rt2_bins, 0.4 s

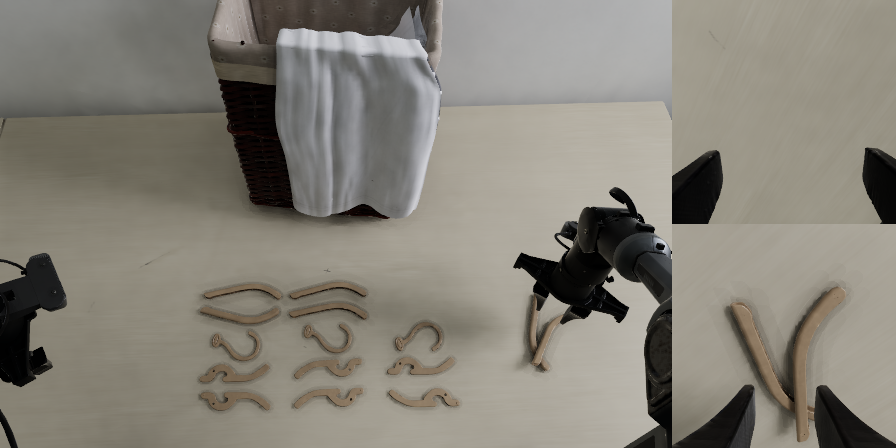R 275 -353 67, -15 -4 -99, -59 -80 12, 33. L 205 427 124, 2 2 -100, -84 -54 -2, 80. Camera -2 3 855, 48 -1 -88, 0 -100 1

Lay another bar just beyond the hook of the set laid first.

0 127 122 128 126 129 118 169 128 128 128 128 128 128 50
